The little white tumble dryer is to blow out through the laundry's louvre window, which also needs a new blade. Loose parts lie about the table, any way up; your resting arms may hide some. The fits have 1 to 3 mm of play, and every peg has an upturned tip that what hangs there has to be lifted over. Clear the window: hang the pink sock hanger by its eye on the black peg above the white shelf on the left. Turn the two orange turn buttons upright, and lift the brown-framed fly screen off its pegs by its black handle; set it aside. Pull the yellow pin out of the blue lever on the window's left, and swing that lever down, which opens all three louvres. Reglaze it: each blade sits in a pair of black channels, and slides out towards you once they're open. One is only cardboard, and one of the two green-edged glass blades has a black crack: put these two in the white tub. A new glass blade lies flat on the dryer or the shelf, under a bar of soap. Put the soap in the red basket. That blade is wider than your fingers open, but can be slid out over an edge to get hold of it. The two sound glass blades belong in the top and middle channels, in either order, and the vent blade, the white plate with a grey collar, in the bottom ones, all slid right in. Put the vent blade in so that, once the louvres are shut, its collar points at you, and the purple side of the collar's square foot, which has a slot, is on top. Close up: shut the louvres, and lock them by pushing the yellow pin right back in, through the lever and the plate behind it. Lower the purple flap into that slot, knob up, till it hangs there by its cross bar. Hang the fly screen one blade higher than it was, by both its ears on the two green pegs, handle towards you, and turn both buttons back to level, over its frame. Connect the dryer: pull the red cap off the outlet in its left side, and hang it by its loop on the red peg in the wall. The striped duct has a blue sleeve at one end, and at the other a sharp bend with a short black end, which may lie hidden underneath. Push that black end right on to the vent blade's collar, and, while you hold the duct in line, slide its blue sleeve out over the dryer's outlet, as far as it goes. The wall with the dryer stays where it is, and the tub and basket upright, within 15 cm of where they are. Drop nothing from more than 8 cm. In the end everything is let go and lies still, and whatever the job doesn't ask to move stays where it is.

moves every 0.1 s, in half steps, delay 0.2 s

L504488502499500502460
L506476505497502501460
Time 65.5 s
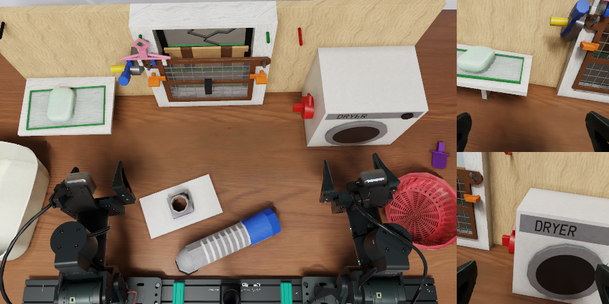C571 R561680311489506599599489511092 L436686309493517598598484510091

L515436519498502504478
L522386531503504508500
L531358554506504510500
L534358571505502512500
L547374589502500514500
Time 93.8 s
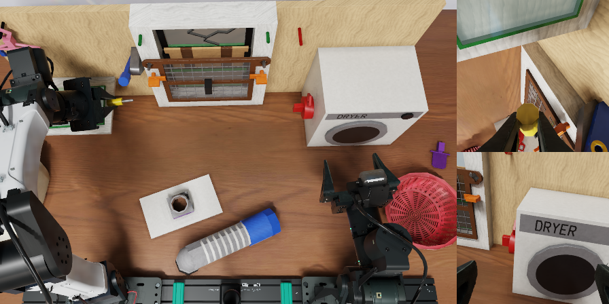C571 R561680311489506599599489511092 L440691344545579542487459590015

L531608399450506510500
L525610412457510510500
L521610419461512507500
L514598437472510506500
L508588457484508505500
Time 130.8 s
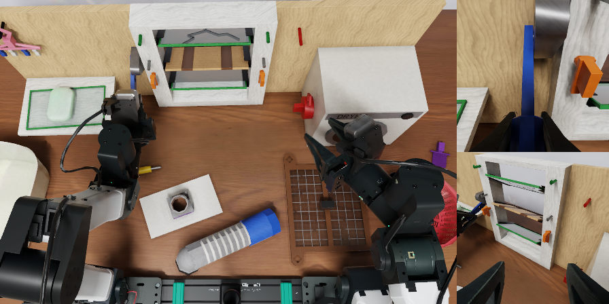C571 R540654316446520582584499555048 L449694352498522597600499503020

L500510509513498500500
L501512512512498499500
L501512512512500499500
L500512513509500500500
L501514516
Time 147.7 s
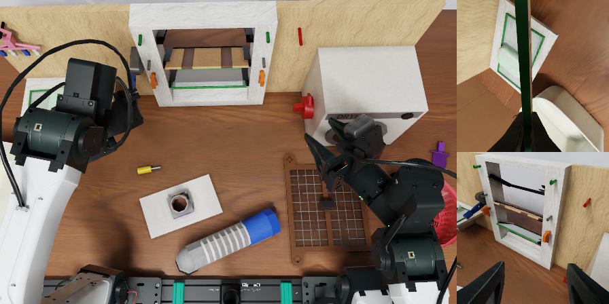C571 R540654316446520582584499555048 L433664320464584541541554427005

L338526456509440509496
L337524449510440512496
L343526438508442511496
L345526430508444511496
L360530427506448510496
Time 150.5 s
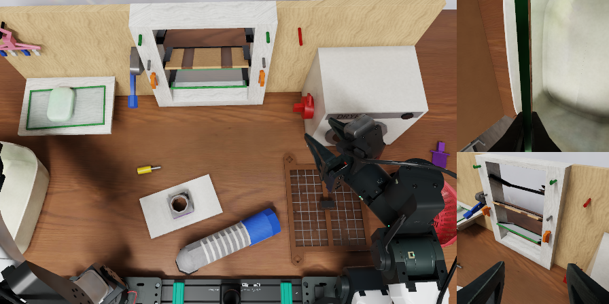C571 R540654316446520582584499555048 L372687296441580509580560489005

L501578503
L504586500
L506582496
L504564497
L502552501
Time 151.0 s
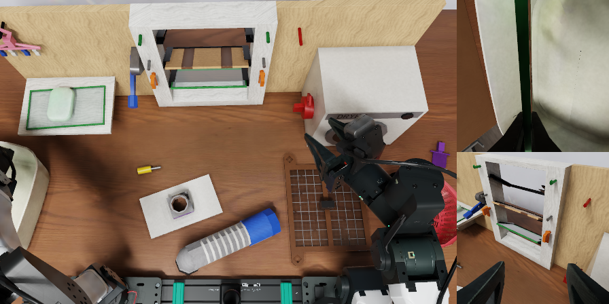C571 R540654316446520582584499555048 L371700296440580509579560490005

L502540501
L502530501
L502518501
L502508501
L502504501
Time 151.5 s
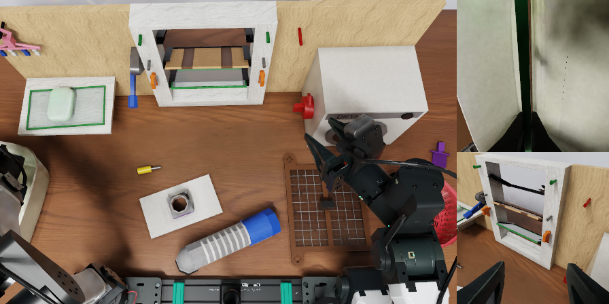C571 R540654316446520582584499555048 L371709296441580509579560489005

L501504503
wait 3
L502502501501500498539
L502500501503500499539
L502500501501500498524
hold
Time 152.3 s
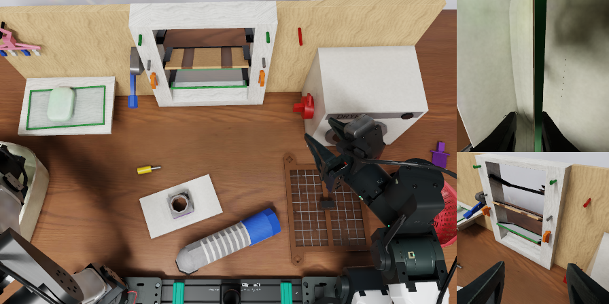C571 R540654316446520582584499555048 L371709296441580509579560489031

hold
hold
L506494501501500498506
L512488499501500498506
L516476499
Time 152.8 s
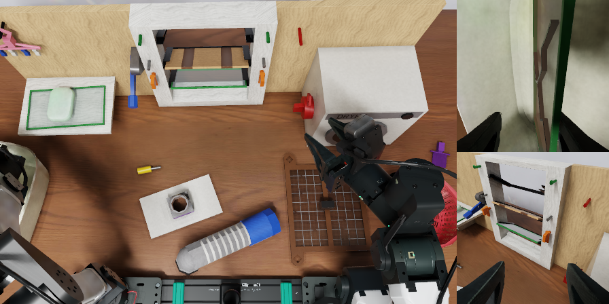C571 R540654316446520582584499555048 L371709296441580508580559489045

L518464505505502503500
L519442507508502506500
L520432505506500505500
L514410507505500507500
L505392512509500509500
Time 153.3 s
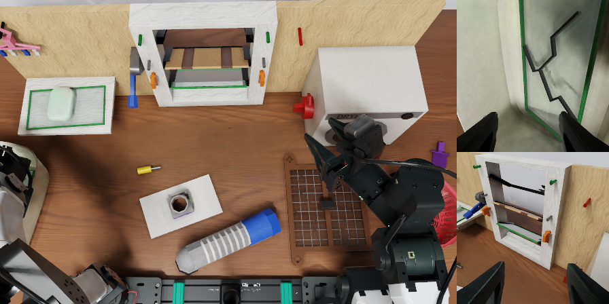C571 R540654316446520582584499555048 L377707294444583507582556487049

L517388538521500511500
L530396560535502511500
L559430591551506506500
L579456605561506499500
L603476611569508488500
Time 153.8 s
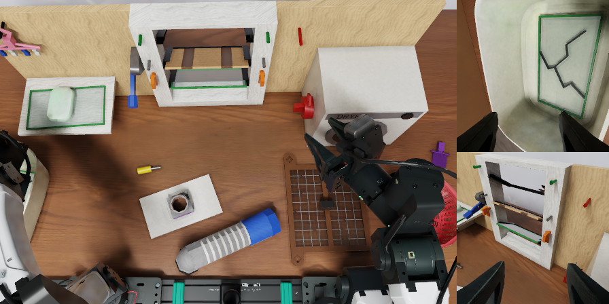C571 R540654316446520582584499555048 L382691300442580515580560490049

L623498598568508476500
L636502585567510465500
L644496578566514459500
L653492562563516451500
L656492550558518447500
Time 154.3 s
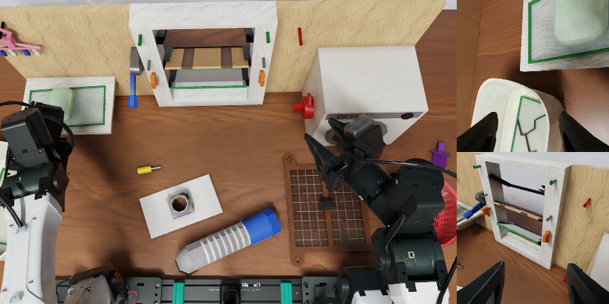C571 R540654316446520582584499555048 L404686323449567555583555509049

L656492532550520440500
L656492519545522438500
L639494508534522441500
L620496502527522446500
L580508518515514461500
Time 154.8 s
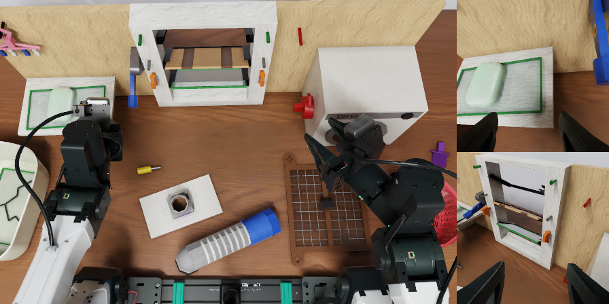C571 R540654316446520582584499555048 L436683333479550584597522511049

L552520535507510472500
L527530536499506484500
L518532527495506493500
L511514514497506496500
L507504508
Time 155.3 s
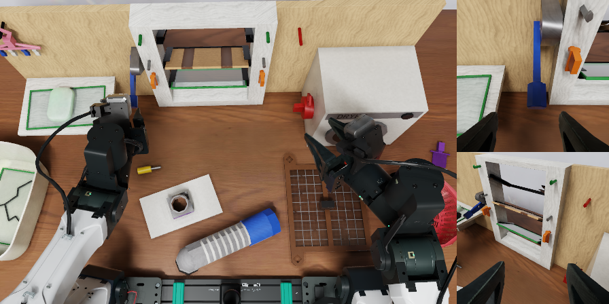C571 R540654316446520582584499555048 L448685339495543590600501505049

L507496504
L505496503
L504496504
L504496504
L503496504
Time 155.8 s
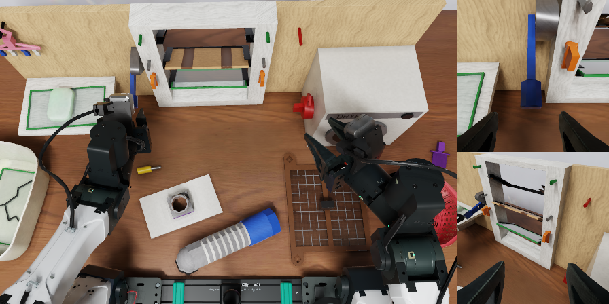C571 R540654316446520582584499555048 L449687340497544590600500504049

L501496503
L501494503
L501494503
L499494502
L499494502
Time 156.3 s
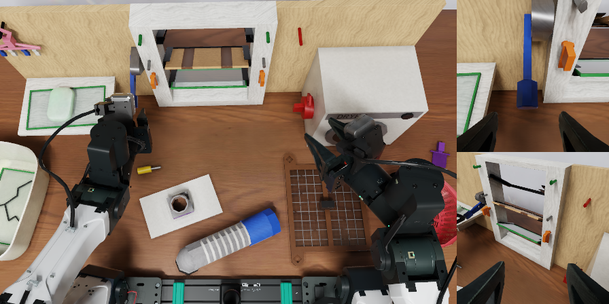C571 R540654316446520582584499555048 L450687340498544590600499502049

L499494502
L499496502
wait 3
L498502508
L498506517
L498516526502498501500
L495522531
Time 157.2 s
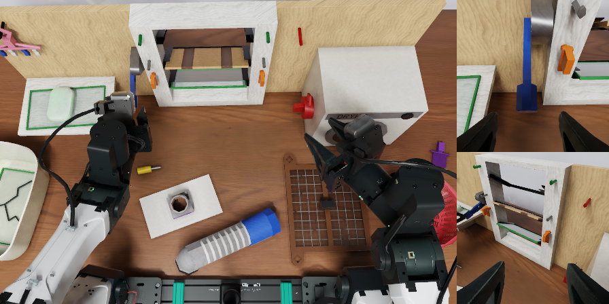C571 R540654316446520582584499555048 L450686341498544590600499503049

L493526532
L493524532
L495518527
L496516521501500503500
L497512510
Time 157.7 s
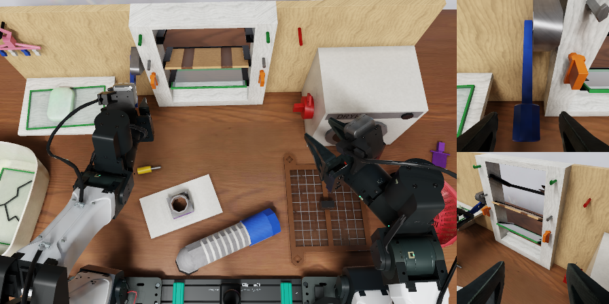C571 R540654316446520582584499555048 L450690348497542591600499504049

L496510503
L496508498
L496506498
L496506498
L496506498
L496506498
L496506498
L498506499
L498504499
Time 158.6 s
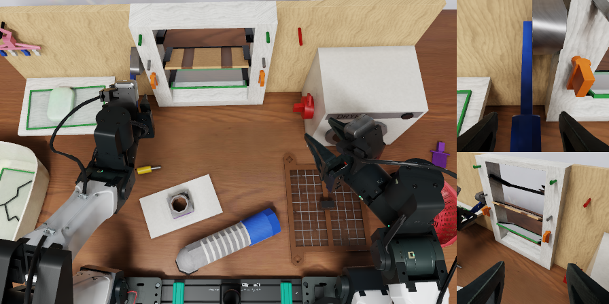C571 R540654316446520582584499555048 L449691350497542591600500504049

L499504497
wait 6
L501502498498500499495
L499502497498500499495
L501502498498500499495
L501502498498500499495
L501500498500500500495
L500500500500500500495
L500500500500500500495
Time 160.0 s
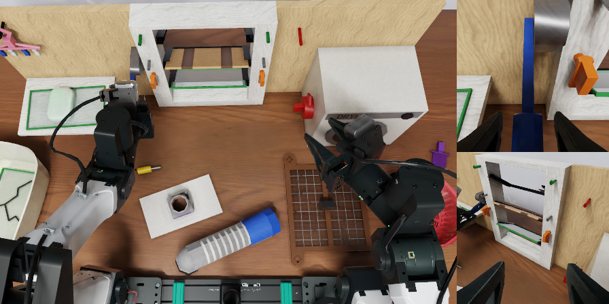C571 R540654316446520582584499555048 L449691350497542591600500504040

L500500500501500498495
L500500500500500500495
L500500500500500500495
L500500500500500500495
L500500500500500500495
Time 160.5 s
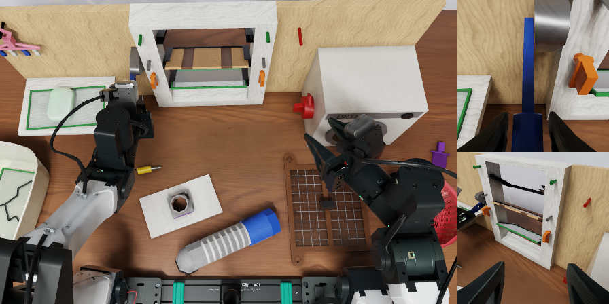C571 R540654316446520582584499555048 L449691350497542591600500504031

L500500500500500500495
L500500500500500500495
L500500500500500500495
L500500500500500500495
L500500500500500500495
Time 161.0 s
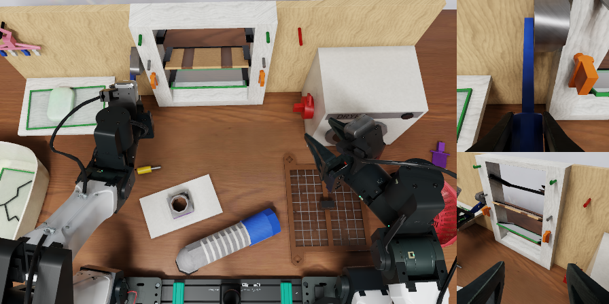C571 R540653316446520582584499555048 L449691350497542591600500504022

L500500500500500500495
L500500500500500500495
L500502500503500499495
L499506502504500500508
L501512503507500499500
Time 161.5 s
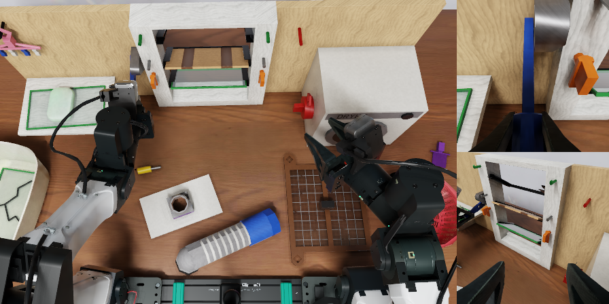C571 R540653316446520582584499555048 L449691350497542591600500504020

L500516504509500500500
L501520507510500498500
L500522509509500500500
L500522509509500500500
L499522511509500500500
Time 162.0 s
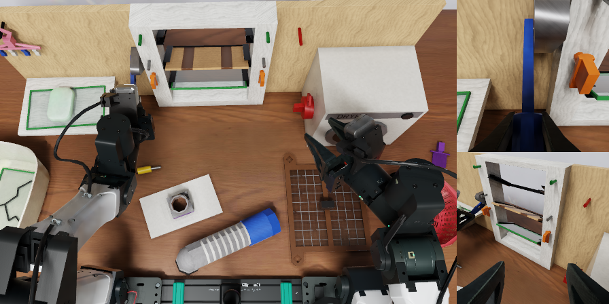C571 R540653316446520582584499555048 L449693350497535594600500503020

L501522512509500500500
L500522513509500500500
L500522513508500502500
L500520513508500502500
L500520513508500502500
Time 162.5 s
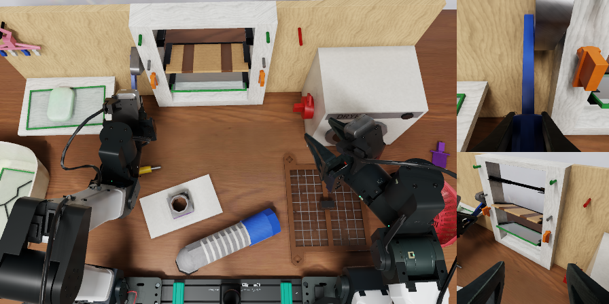C571 R540653316446520582584499555048 L449696352497526596600499503020

L499522515508500502500
L500522518
L500524518
L501520516
L501520516
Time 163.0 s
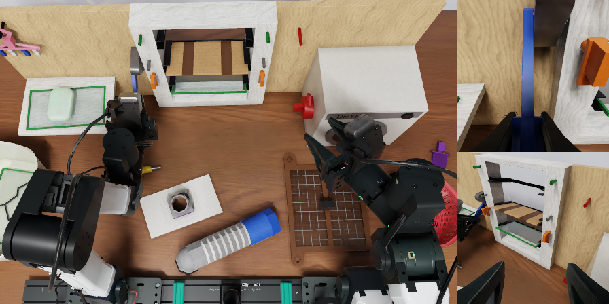C571 R540653316446520582584499555048 L449698354497519598600499503020

L500518513
L500518513
L500518513
L500518513
L500518513
L500518513
L500518513
L500516513
L500518513
L500518513
L500518513
L500518513496500500526
L500518513496500500526
L502508510498500499513
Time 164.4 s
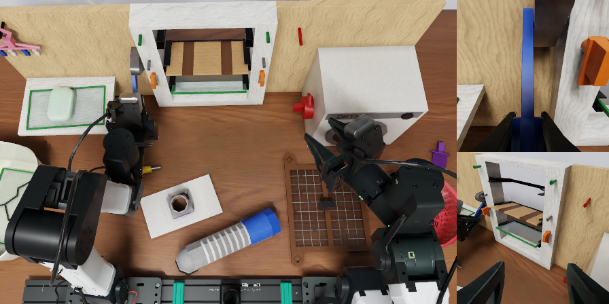C571 R540653316446520582584499555048 L449699354497519598600500503027

L501496507
L500494504
hold
hold
hold
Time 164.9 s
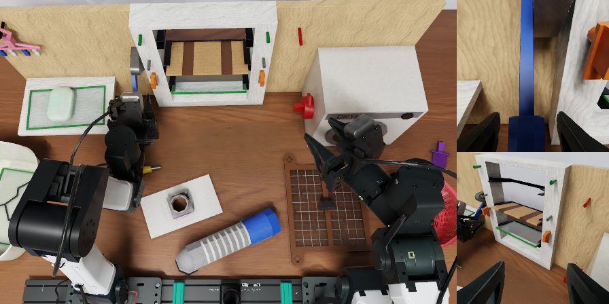C571 R540653316446520582584499555048 L449701356497520598600500503045

hold
L500494491497500501490
L501490480494500499490
L501472458491500500495
L503446441492500498500
L503442428492500498500
L502444425493500496500
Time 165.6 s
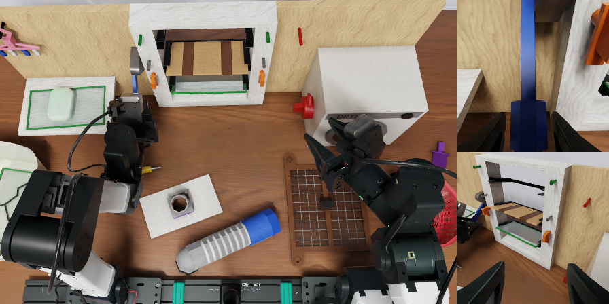C571 R540653316446520582584499555048 L448702352497529596600501503036

L508456428490500497500
L508462432492500498500
L517466448495504511500
L524470461498508526500
L547470488501522559500
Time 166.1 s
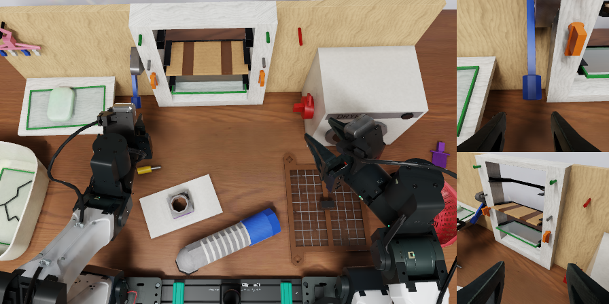C571 R540653316446520582584499555048 L449693339498539592600500502036

L562460511509532588500
L582450528515540615500
L593456534516542636500
L601452535517540648500
L604446535520536651500
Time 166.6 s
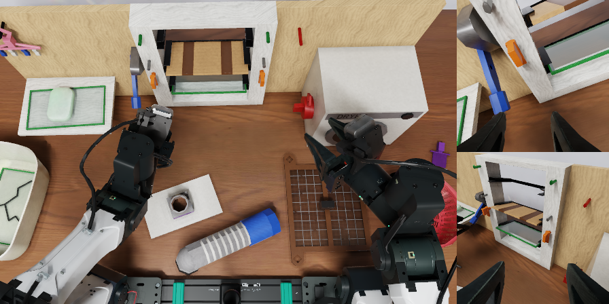C571 R540653316446520582584499555048 L464688338502538592590540481036

L596448531522530639500
L587454528521522627500
L556472540516512598500
L535486551511506571500
L510494546507500544500
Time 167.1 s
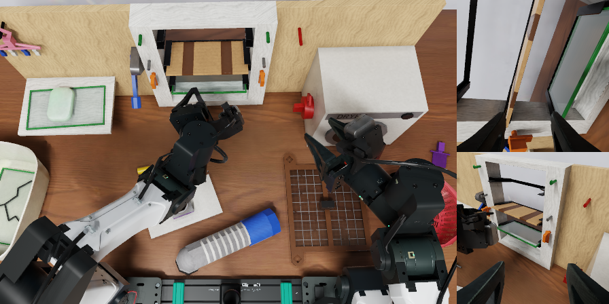C571 R540653316446520582584499555048 L487681347502528596525593472036

L502498537503500524500
L494494521504498513500
L494490512504498506500
L500490504
L501490503
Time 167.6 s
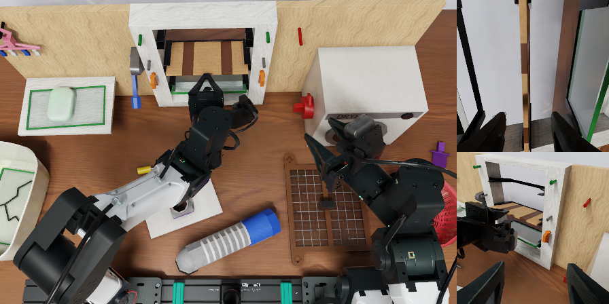C571 R540653316446520582584499555048 L490682354498525597503597475036

L501492503
L499494502
L500494500
hold
hold
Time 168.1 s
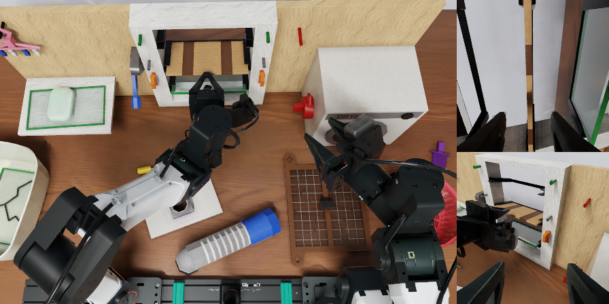C571 R540653316446520582584499555048 L490681355498525597502597475036

L498500513
L496504525
L495510540
L496514547499500502500
L499512542
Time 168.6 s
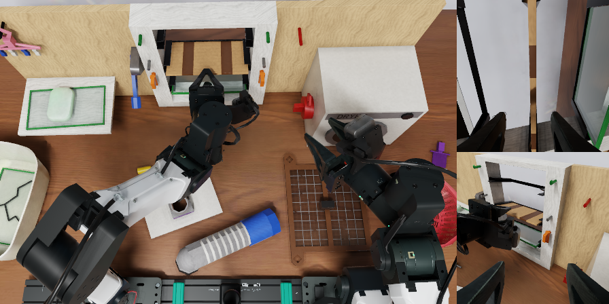C571 R540653316446520582584499555048 L490681357497524597501597476036

L502508535
L505504521
L507502508
L506502501
L506502501
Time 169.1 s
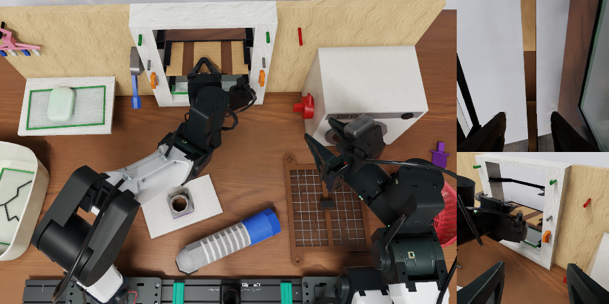C571 R540653316446520582584499555048 L488683365495525597500597475036

L504502500
L504502500
L504504502
L502504501
hold
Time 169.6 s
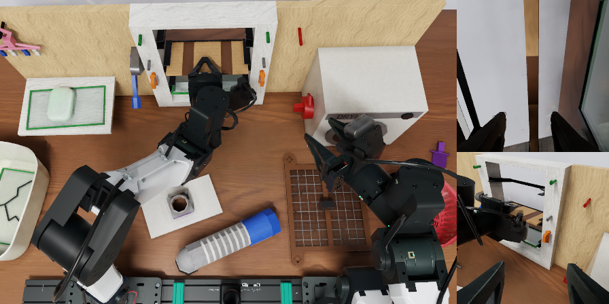C571 R540653316446520582584499555048 L489682365496524597501597476036

hold
hold
L498500499500498500464
L498500499500498500464
L498500499500498500489
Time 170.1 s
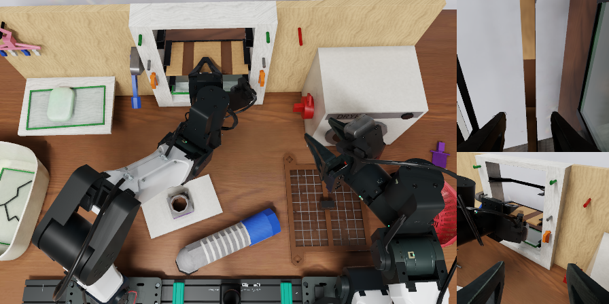C571 R540653316446520582584499555048 L489683365497524597501597476024

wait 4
L501494485
L500490469
L499484444
L498478420
L500472399
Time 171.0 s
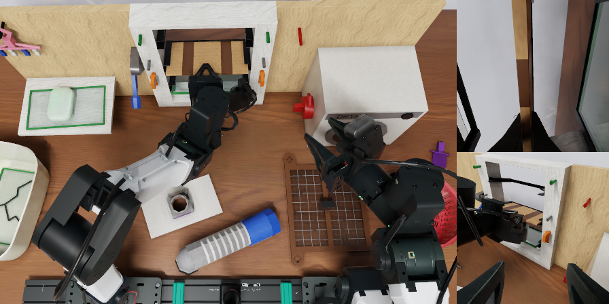C571 R540653316446520582584499555048 L489683364497525597501597475005

L497472391
L495470385
L493472385498498499496
L483480402493494505496
L467488418488490505496
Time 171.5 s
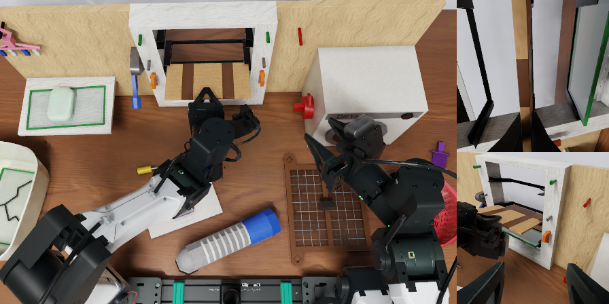C571 R540653316446520582584499555048 L490678345497525597499597474005

L439492435482482509496
L423488441480478508496
L391470449482468504496
L369452458486460497496
L347450465488450489496
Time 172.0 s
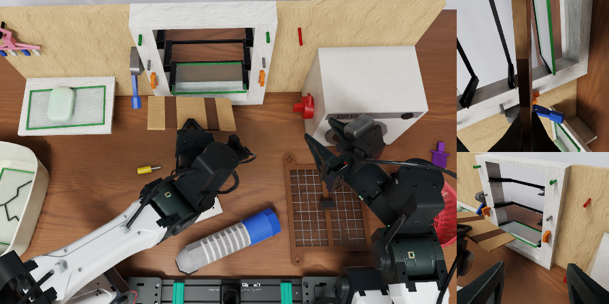C571 R540653316446520582584499555048 L480680329486542590485589456005

L342456471490444484496
L343468470492440476496
L348478468492440471496
L350486464497438467496
L354492462498436465496
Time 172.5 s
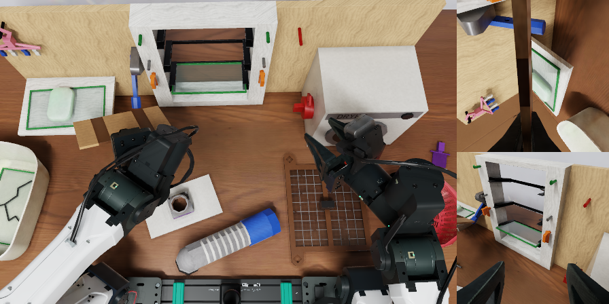C571 R540653316446520582584499555048 L447675322455555570504580440005

L356498456500436464496
L359500455504436462496
L363504453507438463496
L364508454508440466496
L368518451506446470496
